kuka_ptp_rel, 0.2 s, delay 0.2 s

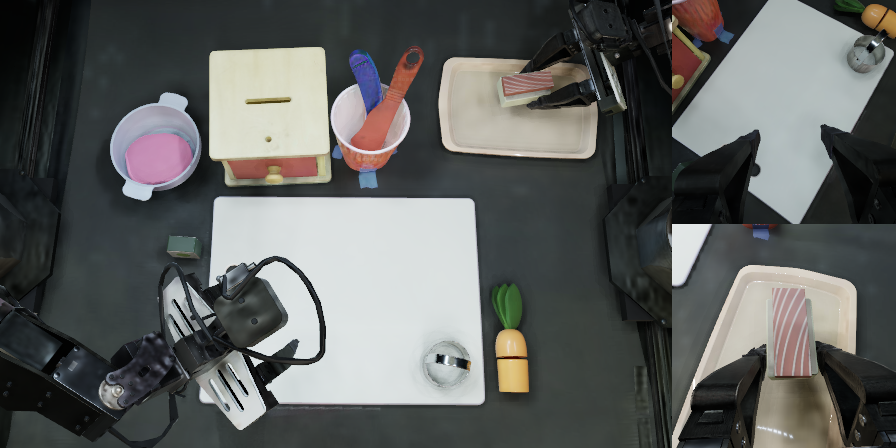R joints -86 11 50 66 62 -148, 227 -279 41, -15 80 -58, 98 20 1, 37. L joints -34 5 17 -134 -61 89, -116 56 158, 38 -54 -75, -82 -58 0, 53. Camera -192 -12 826, 27 1 -96, 1 -100 0

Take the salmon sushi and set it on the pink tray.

R: PTP_REL {A1 0.03, A2 1.36, A3 -0.11, A4 0.66, A5 -0.50, A6 -1.30}
R: GRIP(0.0)
L: GRIP(53.9)
